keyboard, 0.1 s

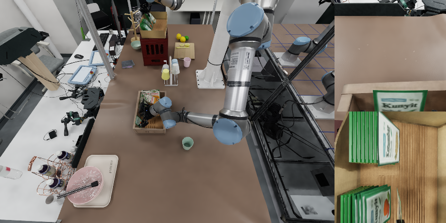R -179 595 1530, 34 94 -1, 94 -34 -3, 1. L -219 938 573, -67 74 1, 2 1 100, 88. Camera 1013, -1 82 57, 100 1 0

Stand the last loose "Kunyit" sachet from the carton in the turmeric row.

R> f1 x1 L> a1 f1 x1
